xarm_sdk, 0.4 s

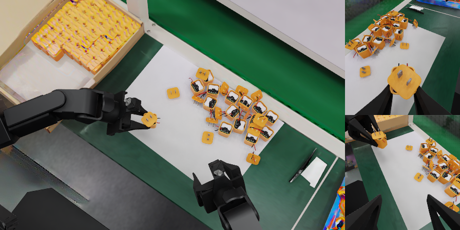R 435 -222 144, 41 70 -59, 87 -50 0, 69. L 458 -16 102, 42 -71 -57, -86 -51 1, 30. Camera 185 -289 1394, 24 17 -96, 57 -82 0
right.set_servo_cartesian([434.7, -221.5, 144.4, 179.7, -54.0, 60.2])
right.set_gripper_position(587)
left.set_servo_cartesian([458.1, -16.3, 102.4, 179.3, -55.4, -58.5])
left.set_gripper_position(256)

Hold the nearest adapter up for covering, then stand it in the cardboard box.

right.set_servo_cartesian([431.0, -224.7, 146.1, 178.9, -53.8, 60.8])
right.set_gripper_position(593)
left.set_servo_cartesian([453.0, 107.7, 124.1, 180.5, -55.1, -45.5])
left.set_gripper_position(211)
